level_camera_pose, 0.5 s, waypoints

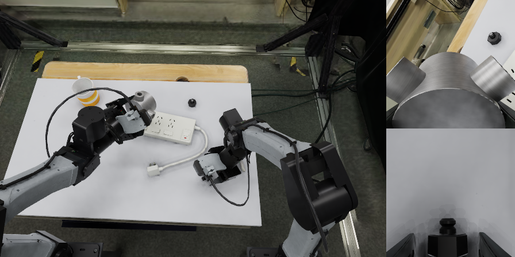R 59 810 222, -52 80 -29, -48 1 88, 51. L -156 680 387, 49 36 80, 47 66 -59, 72. Camera 832, 1 90 43, 100 -1 0
R515703306448580471452501588051 L461670347549536580547566441072

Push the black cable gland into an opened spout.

R515702306448580471452501588014 L461670347549536580547566441055
